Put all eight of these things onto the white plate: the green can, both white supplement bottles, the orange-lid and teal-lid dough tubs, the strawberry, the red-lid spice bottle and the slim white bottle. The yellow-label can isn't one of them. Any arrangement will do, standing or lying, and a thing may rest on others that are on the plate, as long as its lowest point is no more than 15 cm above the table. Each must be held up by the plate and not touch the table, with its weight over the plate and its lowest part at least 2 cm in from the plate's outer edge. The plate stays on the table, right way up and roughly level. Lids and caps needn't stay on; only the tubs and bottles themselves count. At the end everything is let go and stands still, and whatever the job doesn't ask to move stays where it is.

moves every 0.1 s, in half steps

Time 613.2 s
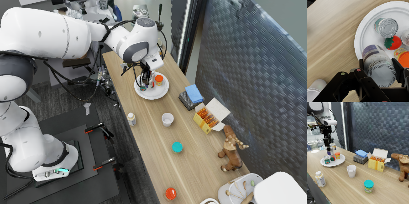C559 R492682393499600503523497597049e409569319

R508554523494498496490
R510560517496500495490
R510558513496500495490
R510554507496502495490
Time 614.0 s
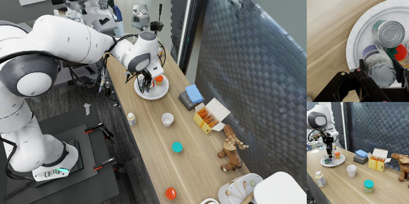C559 R492699397498600503522497598049e417574326

R502514495494502496490
R503512497494502496490
R502512495494502496490
R503512497494502496490
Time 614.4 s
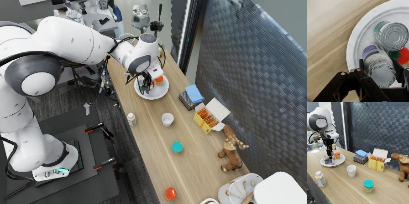C559 R492702397497600503522498598049e418575327

R503512497493502494490
R505506496493502494490
R505500496495502494490
R505496496496502495490
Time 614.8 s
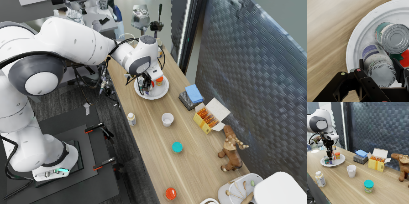C559 R492704398497600502522498598049e419576327

R506494495496502495490
R504492494496502495490
R504492494496502495490
R504492494496502495490
